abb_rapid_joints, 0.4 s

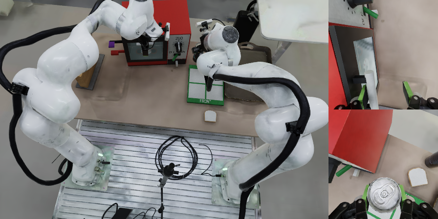R joints 37 -1 -12 -127 1 156 -2, 583 -134 176, 44 23 -87, 46 -89 0, 53. L joints -30 -1 0 -108 3 111 50, 506 145 238, 9 1 -100, -98 -17 -9, 64. Camera -209 -9 1170, 39 3 -92, 11 -99 2
T_ROB_R: MoveAbsJ [37.4,-0.7,-12.1,-127.1,1.3,156.3,-2.4], vmax, fine, tool0;
T_ROB_R: g_MoveTo 52.5;
T_ROB_L: MoveAbsJ [-29.9,-1.3,0.3,-108.0,3.4,111.0,50.4], vmax, fine, tool0;
T_ROB_L: g_MoveTo 64.1;

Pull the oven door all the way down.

T_ROB_R: MoveAbsJ [35.6,5.9,-13.1,-120.6,4.2,156.4,-4.1], vmax, fine, tool0;
T_ROB_R: g_MoveTo 12.1;
T_ROB_L: MoveAbsJ [-31.1,-7.4,-1.5,-118.2,8.0,119.0,44.7], vmax, fine, tool0;
